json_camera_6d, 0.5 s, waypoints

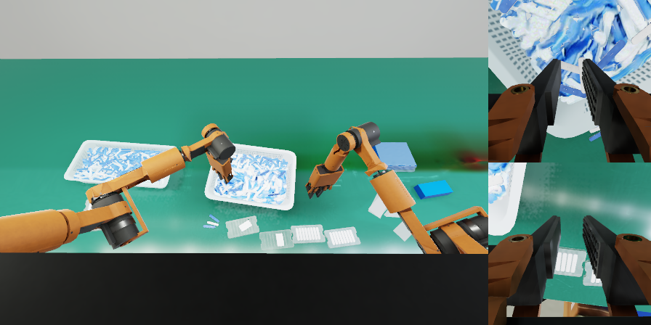R 266 120 882, 0 54 84, 98 -16 10, 21. L -80 68 947, 5 48 88, 75 56 -35, 20. Base. Camera 944, 0 -53 -85
{"right": {"position": [0.266, 0.120, 0.882], "rotation": [-0.188, -0.830, 0.526, 0.982, -0.159, 0.100], "gripper": 0.021}, "left": {"position": [-0.080, 0.068, 0.947], "rotation": [0.658, -0.676, 0.331, 0.751, 0.562, -0.346], "gripper": 0.020}, "base": [0.000, 0.000, 0.000]}

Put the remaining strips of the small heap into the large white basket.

{"right": {"position": [0.266, 0.120, 0.882], "rotation": [-0.187, -0.830, 0.526, 0.982, -0.159, 0.098], "gripper": 0.022}, "left": {"position": [-0.086, 0.083, 0.928], "rotation": [0.802, -0.539, 0.257, 0.595, 0.687, -0.417], "gripper": 0.026}, "base": [0.000, 0.000, -0.001]}
